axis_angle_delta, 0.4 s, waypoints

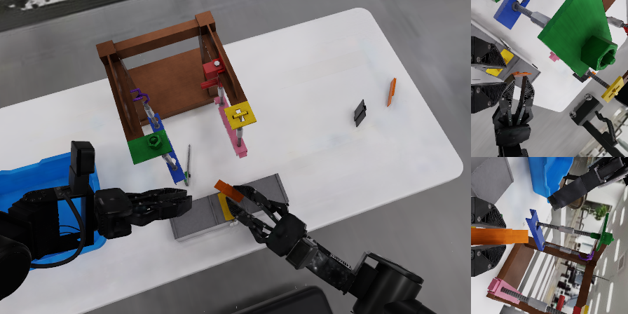R 389 -39 123, 84 52 -15, 54 -80 28, 22. L 402 66 179, 1 -86 -51, -76 -33 56, 18. Camera 227 17 817, 33 -11 -94, -32 -95 0

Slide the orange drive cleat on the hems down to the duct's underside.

right position: -0.7 1.6 0.3; rotation: -0.13 -0.72 0.68 2.7; gripper: 0.0
left position: 0.0 0.0 0.0; rotation: 0.10 -0.68 -0.73 0.1; gripper: 1.7
